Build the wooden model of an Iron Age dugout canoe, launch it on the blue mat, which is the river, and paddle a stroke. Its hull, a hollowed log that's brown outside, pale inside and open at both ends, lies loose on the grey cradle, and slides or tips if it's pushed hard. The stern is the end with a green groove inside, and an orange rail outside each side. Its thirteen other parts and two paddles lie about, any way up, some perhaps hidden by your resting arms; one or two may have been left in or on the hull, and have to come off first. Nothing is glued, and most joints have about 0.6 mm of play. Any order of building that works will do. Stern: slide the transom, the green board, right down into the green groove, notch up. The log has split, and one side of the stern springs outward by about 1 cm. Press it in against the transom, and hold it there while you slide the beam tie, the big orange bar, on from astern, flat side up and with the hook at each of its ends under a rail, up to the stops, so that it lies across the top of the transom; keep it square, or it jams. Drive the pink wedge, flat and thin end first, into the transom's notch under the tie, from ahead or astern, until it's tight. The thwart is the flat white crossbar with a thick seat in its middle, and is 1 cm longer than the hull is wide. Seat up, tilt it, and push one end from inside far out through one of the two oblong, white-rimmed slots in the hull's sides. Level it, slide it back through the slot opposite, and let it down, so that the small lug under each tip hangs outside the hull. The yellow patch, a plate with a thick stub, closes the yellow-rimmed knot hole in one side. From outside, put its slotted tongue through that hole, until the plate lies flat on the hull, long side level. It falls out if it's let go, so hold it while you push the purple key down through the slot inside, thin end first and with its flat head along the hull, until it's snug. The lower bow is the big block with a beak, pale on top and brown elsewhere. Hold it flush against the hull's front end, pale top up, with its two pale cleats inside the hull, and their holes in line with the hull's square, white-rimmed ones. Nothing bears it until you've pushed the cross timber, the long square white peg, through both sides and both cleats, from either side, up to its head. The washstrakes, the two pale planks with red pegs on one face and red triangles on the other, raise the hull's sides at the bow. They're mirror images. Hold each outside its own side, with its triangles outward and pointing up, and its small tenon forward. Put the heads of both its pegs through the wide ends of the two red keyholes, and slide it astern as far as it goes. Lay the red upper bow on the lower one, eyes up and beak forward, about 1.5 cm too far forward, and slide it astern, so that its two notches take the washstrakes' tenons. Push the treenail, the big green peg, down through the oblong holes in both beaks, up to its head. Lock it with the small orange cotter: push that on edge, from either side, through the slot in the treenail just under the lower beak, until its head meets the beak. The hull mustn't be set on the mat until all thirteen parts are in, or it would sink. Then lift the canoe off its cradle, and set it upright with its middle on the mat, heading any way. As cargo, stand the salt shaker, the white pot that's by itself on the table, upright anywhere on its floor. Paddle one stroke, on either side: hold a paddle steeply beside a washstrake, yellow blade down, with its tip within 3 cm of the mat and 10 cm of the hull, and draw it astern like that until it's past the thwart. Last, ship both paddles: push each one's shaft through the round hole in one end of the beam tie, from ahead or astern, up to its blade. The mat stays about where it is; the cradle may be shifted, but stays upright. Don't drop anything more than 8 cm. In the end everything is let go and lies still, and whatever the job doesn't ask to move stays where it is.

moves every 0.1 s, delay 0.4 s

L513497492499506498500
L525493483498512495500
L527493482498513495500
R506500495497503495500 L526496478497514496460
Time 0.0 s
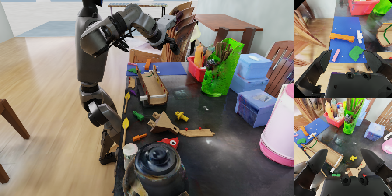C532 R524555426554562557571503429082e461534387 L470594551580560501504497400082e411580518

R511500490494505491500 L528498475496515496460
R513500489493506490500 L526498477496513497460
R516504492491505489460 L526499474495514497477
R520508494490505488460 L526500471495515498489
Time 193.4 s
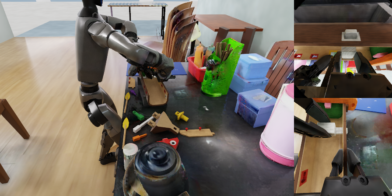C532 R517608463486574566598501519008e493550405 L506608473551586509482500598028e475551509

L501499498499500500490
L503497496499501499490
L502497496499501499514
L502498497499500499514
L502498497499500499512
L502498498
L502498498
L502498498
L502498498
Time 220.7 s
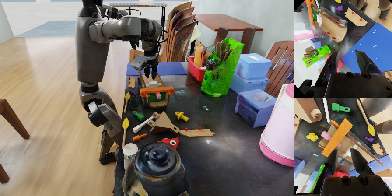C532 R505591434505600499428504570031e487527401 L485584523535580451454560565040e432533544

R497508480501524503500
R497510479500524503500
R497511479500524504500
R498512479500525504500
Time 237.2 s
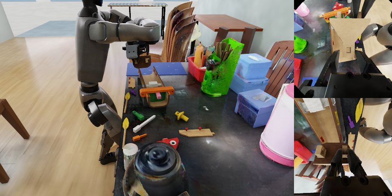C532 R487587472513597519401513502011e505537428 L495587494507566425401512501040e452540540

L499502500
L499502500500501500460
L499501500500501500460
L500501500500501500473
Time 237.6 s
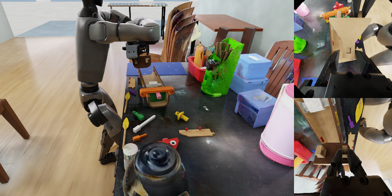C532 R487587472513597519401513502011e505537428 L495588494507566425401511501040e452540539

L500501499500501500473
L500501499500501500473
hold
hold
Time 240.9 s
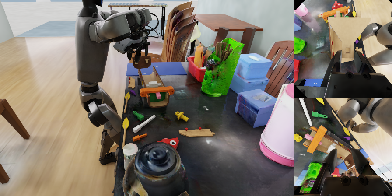C532 R486574440491598515426484565036e478526396 L494589494506566425401511502028e453541539

R500522475492512508500
R500524471492514509500
R500521473493513508500
R500521470493513507500
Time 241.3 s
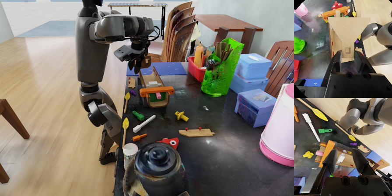C532 R486582431482598507442484580036e475526394 L494589494506566425401511502028e453541539

R498521467493514507500
R498520467492513507500
R498521466491508508500
R498524465490502510500
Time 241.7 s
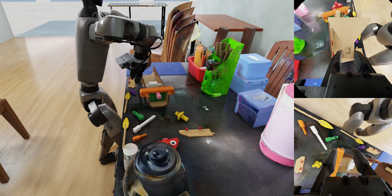C532 R487589423476597503455486588036e475527394 L494589494506566425401511502028e453541539

R498523465489500510500
R497525464488495511500
R496528465487491511500
R497521473490492508500
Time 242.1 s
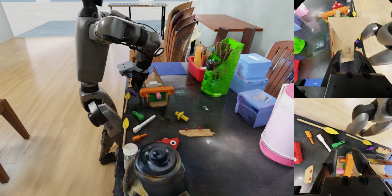C532 R487595414469595500466489593036e477528395 L494589494506566425401511502028e453541539

R505520474491490502500
R513522474491487499500
R510526475492482502500e512522506
R504524477493481504500e509522505
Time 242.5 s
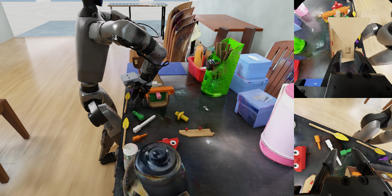C532 R487603405459590488461494592036e484531398 L494589494506566425401511502028e453541539

R496518483496483507500
R492512488498484507500
R485508486497489509500
R492505489498492505500
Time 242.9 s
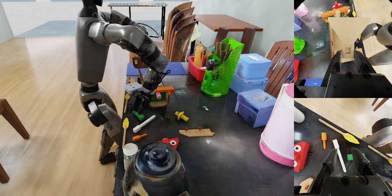C532 R489612398459587472445500583036e490537401 L494589494506566425401511502028e453541539

R501503493498494501500
R505502493498495499500
R506502494498495499500
R506501494498495499500
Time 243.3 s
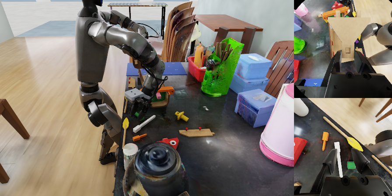C532 R488617395458584465432497573036e492541402 L494589494506566425401511502028e453541539

R505501494498496499500
R504501494498496499500
R503501494498497499500e505496505
R501500493e504495505
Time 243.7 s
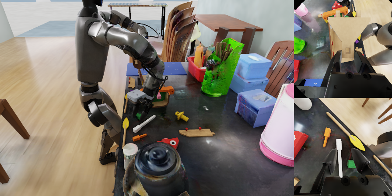C532 R491618396462585463427497568036e492542403 L494589494506566425401511502028e453541539

R495501492
R489501490497501504500
R493501493498501502500
R494500493
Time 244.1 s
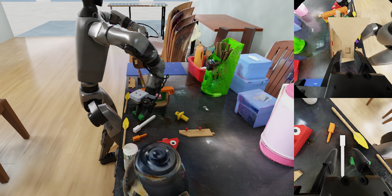C532 R495618396468587461423500564036e493541404 L494589494506566425401511502028e453541539

R495500494
R495500493
R494500493
R494500493
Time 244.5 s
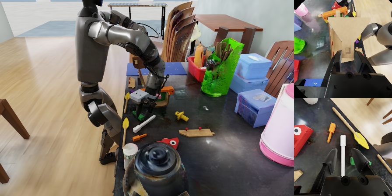C532 R494618396467586461423500564036e494541405 L494589494506566425401511502028e453541539

R495500493
R494500493498501502500
R494499493498501502500
R494499493498501502500
R494500493498501502500
R495500493498501502500
R495500493497500502500
R495500492497500501500
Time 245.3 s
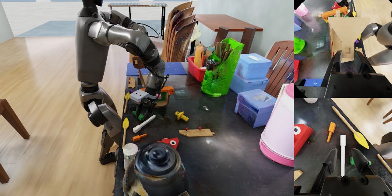C532 R494618396467586462423499564036e494541405 L494589494506566425401511502028e453541539

R495499492
R495499493
R495499493
R495499493
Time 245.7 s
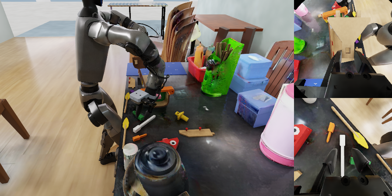C532 R494618396466586462424499565036e494541405 L494589494506566425401511502028e453541539

R495499493
R495500493
R495499493
R495499493
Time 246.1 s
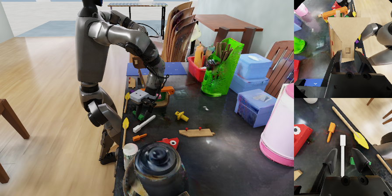C532 R494618396467586461423499564036e494541405 L494589494506566425401511502028e453541539

R493502490
R492505488
R491507486
R490508484497502501500
R491509485497501501500
R491510486497501501500
R492509488
R492508489e504503504
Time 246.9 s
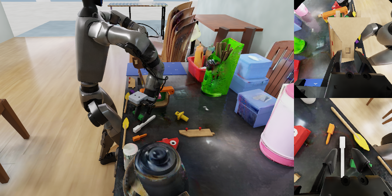C532 R493620395466586462424499565036e494541404 L494589494506566425401511502028e453541539

R493505490e504501505
R490505489497501502500
R488505486497501503500
R490504488497501502500
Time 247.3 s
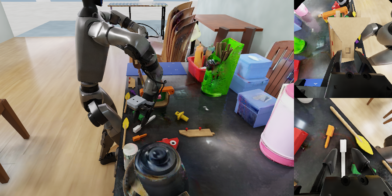C532 R492623393467586462424500565036e494543404 L494589494506566425401511502028e453541539

R493503490497501502500
R493502490497501502500
R493501490497501502500
R492500491498501502500
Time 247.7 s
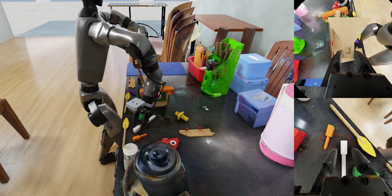C532 R491625392467586461424500564036e495544406 L494589494506566425401511502028e453541539

R492499491497500502500
R492499491497500502500
R492499490497501502465
R492499491497501502465
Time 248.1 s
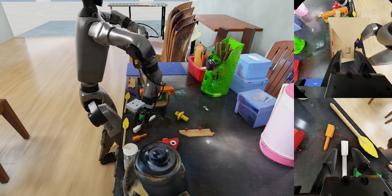C532 R491626391467586461424500565036e495545406 L494589494506566425401511502028e453541539

R492499491497501502478
R492499491497501502486
R492498491497501502486
R492498491497501502486
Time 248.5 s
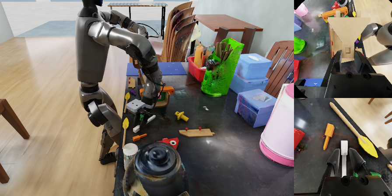C532 R491626392468587462423500564023e495545406 L494589494506566425401511502028e453541539

R493499492498501502490
R494499492498501502490
R494499492498501502490
R494499492498500502490
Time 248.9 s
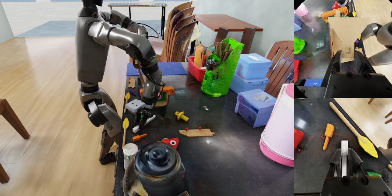C532 R491626392468587462423500564016e495545406 L494589494506566425401511502028e453541539

R494499492497500502490
R494499493497500502490
R494499493498501502490
R494499493
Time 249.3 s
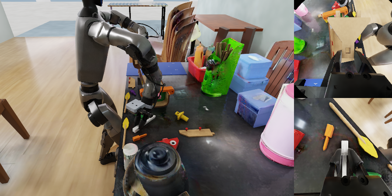C532 R491626392467587462424500565016e495545406 L494589494506566425401511502028e453541539

R494499492
R494499492497500502490
R494499493497500502490
R494499493497500502490
R495486493 L502487514506503496490
R495474493 L504475528512506492490
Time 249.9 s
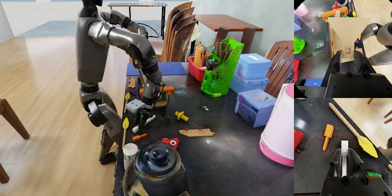C532 R491626392467586462424500565016e494544406 L494589494506566425401511502028e453540539

R501472489497502497490 L501480539514505494490
R507478485496502493490 L496492541513502498490
R511483483495503491490 L493500541511499501490
R515485487496503489490 L492508540509497503490
R517486491497503488490 L491516538508495505490
R517487493498503488490 L490521537507493507490
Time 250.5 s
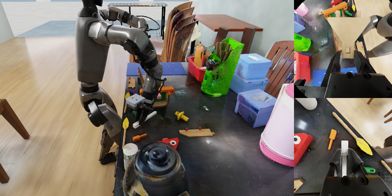C532 R492619390469587462426503567016e492539403 L495582503507574433402517508028e450536540

R517487496500503488490 L491528534507490508490
R518487498500502487490 L494533530506489508490
R518488498500502487490 L495536527506488508490
R518487499501502487490 L502538521505487507490
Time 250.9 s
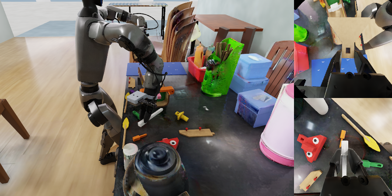C532 R498614387480589460429515569016e489535400 L493585516507581441401513506028e447536541

R518486499501502487490 L506541516505486507490e510525495
R518486500501502487490 L509541512505486506490e512527493
R521482499500502484490 L508525510504489503490
R523478498500503482490 L506509507503494500490
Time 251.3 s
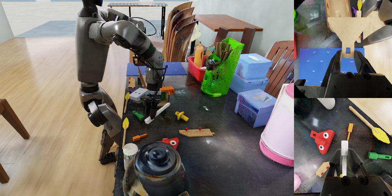C532 R505609386493592461434526571016e485532398 L491595525506585447400504495028e448540541

R522475496500504481490 L500503505502498500490
R518477495499503484490 L498503503
R514479494499503487490 L498503503
R509483493498503490490 L498503503
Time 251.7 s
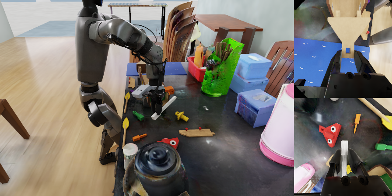C532 R512604386508592462442536573016e480529396 L493606528508587451402499482028e451547539

R506486492498504492490 L497503502
R503489492498503494490 L497503501
R503490493499503495490 L497503501
R503491494499502495490 L497503502
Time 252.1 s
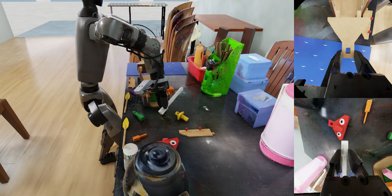C532 R517596385523589461453545576016e475528394 L494606528509587452402500481028e451547539

R503491494498502495490 L497503502
R503491494498502496490 L497503502
R503492495499502496490 L497503502
R502494496499501497490 L497503502
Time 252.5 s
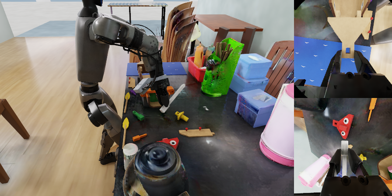C532 R518593382528587459459549577016e472527393 L494606528509587452402500482028e451547539

R502496497 L497503503
R502498499e502496502 L497503502
R502498499 L498503502
R504498500 L498502502
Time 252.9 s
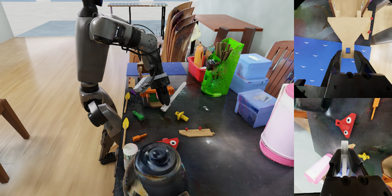C532 R518590381530585458463551578016e470527392 L494606528509587452402500482028e451547539

R507497502 L498502502
R504498500 L498502502
R503498499 L498502502
R502498499 L498502502
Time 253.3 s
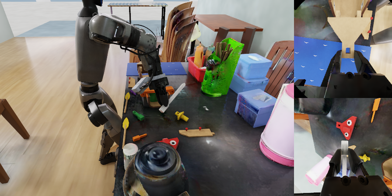C532 R518590380530585457464552578016e470526393 L494606528509587452402500482028e451547539

R502498499 L498502501
R502498499 L498502501
R502499499 L498503501
R502499499 L498503501
R502499499 L498502501
R501499499 L498502501
R501499499 L498502501
R501499499 L498502501
R501499498 L498502501
R501499498 L498502501
R501499498 L498502501
R501499499 L498502501
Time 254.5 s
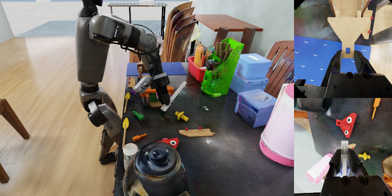C532 R519590381531585458464552578016e470526393 L494606528509587452402500481028e451547539

R501499499 L498502501
R501499498 L498502501
R501499498 L498502501
R501499499 L498502501
R501499499 L498501500
R502499501e501500500 L499501500
R504498507502500499490e502500500
R506498516505500498490e502501500
R508497526508499496490e502501500
R509496536511498496490e503501500
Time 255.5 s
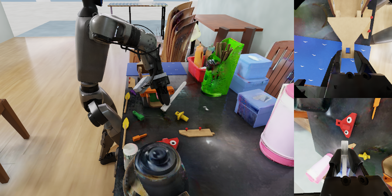C532 R519590381531585458464552578016e470526393 L493607529508587452402499481028e451547539

R509495544513498496490e504501501
R509491551515497496490e505501501
R505489557517497496490e504501501
R502485560517495497490e504501501
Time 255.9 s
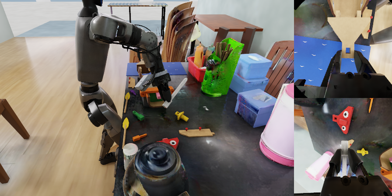C532 R520589387534587463465548581016e471526393 L493607529508587452402499481028e451547539

R498483562518494498490e504501501
R493480562517493499490e505501501
R487478559516492500490e504500501
R482477557515491502490e505500501
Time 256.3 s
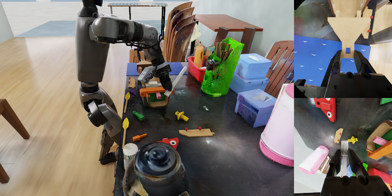C532 R523587404539590480465535587016e472527393 L493607529508588452402499481028e451547539

R478477552513489503490e505500502
R475477548512489503490e505499502
R473479540510489503490e503499501
R472480535508489503490e504499502
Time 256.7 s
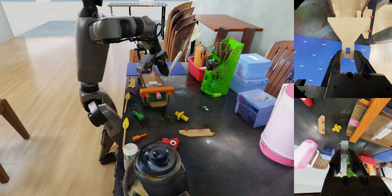C532 R521580424541591501459518589016e473527393 L493607529508588452402499481028e451547539

R474481529506489503490e504499502
R475485523504490503490e504499502
R478489517503491503490e503499501
R483492513502493502490e502499501
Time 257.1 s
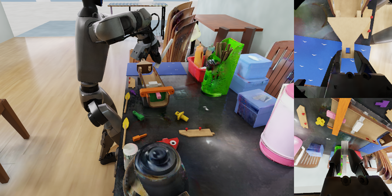C532 R513572439538591518448505585016e474527394 L493607529508588452402499481028e451547539

R489495508501495502490e502499501
R494497505e502499501
R497499502
R498499501
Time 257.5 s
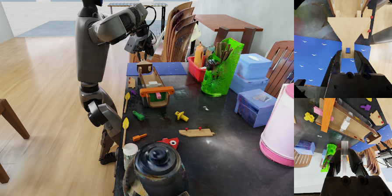C532 R505567446534591526439500579016e475527394 L493607529508588452402499481028e451547539

R499500501
hold
R499500503e502499501
R499500506501500502490e505498503
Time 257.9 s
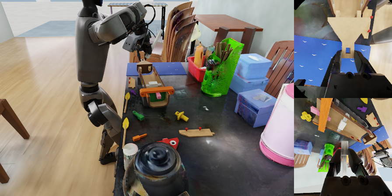C532 R503566447532591527437499577016e475527394 L493607529508588452402499481028e451547539

R498500513503500505490e510497505
R497500520504500507490e516496509
R497501526505500510490e521495513
R494503530504501513490e525495516
R493505533504503515490e528496520
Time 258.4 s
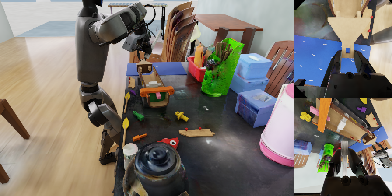C532 R503566448531591528436498577016e477526395 L493607529508588452402499481028e451547539

R489506537504504518490e529498524
R487507539503505519490e530500528
R484508541502506520490e530502532
R481512540500507521490e528505535
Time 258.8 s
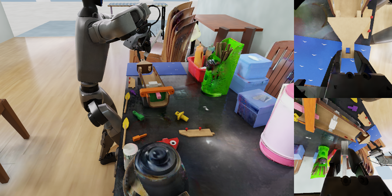C532 R501567457520593531436488576016e484525400 L493607529508588452402499481028e451547539

R477515538497508522490e526507538
R473517535494509523490e523510541
R469519532491510523490e519513543
R466520528489510522490e515516543
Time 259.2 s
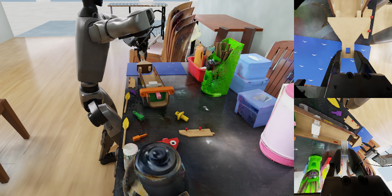C532 R495571470499595532443473578016e495525410 L493607529508588452402499481028e451547539

R464520524486509520490e511517543
R462519519485509518490e506518542
R461518515483508517490e502518540
R461517510483507515490e499518536
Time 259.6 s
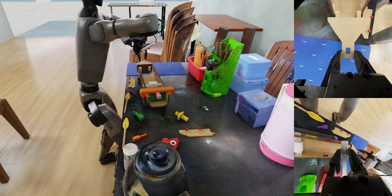C532 R484579482476594524457467584016e503529425 L493607529508588452402499481028e451547539

R463515506483505513490e496517533
R466512502484504510490e494515528
R469509500486503508490e493513524
R474506499488502506490e494510519
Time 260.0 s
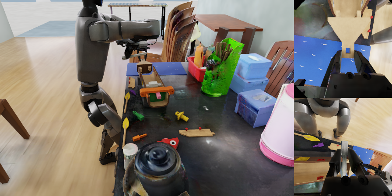C532 R470587488457590509471477593016e505536440 L493607529508588452402499481028e451547539

R480503499491501505490e495507514
R487501499495501503490e496504509
R493499500e498501504
R496498500
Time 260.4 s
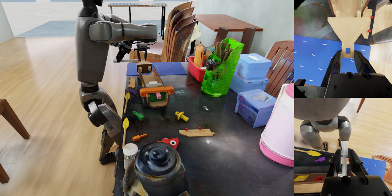C532 R458592489447584494476492597016e503542450 L493607529508588452402499481028e451547539

R496497500
R497497500
R497497500
R497497500
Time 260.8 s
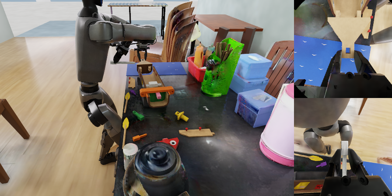C532 R455593488444583490479497598016e502544453 L493607529508588452402499481028e451547539

R497496500
R497496500
R498497501
R498497501
R499497502
R499497501
R499497502
